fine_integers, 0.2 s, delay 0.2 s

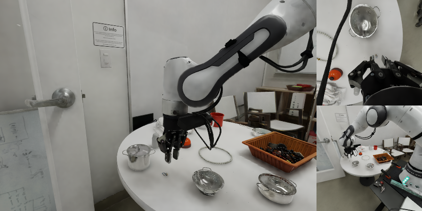R 712 213 82, 0 4 -100, 18 98 4, 30. Camera 430 639 403, 61 -75 -25, -78 -63 1
71246,21324,8195,-2830,-31226,-616,3045

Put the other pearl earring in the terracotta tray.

73035,21897,5818,-3110,-31257,38,3083
